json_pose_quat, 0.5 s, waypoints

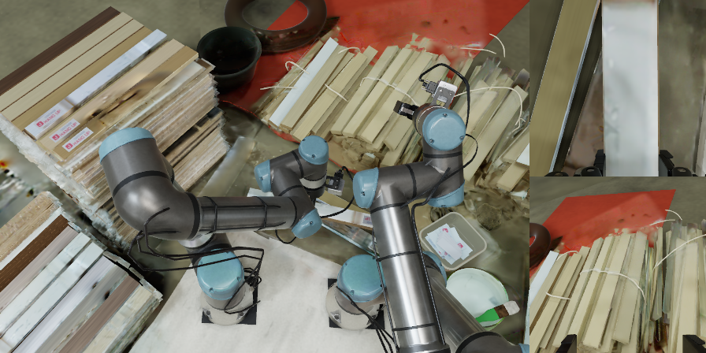R 344 -317 446, 70 -12 -70, -32 -94 -15, 88. L 265 -57 99, 1 -2 -100, -97 25 -1, 45. Camera -472 22 1418, 54 4 -84, 4 -100 -2
{"right": {"position": [0.344, -0.317, 0.446], "rotation": [0.009, -0.905, 0.179, -0.387], "gripper": 0.088}, "left": {"position": [0.265, -0.057, 0.099], "rotation": [0.002, 0.613, -0.790, 0.010], "gripper": 0.045}}

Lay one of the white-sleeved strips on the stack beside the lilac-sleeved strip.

{"left": {"position": [0.371, -0.026, 0.257], "rotation": [0.014, 0.867, -0.496, 0.043], "gripper": 0.005}}
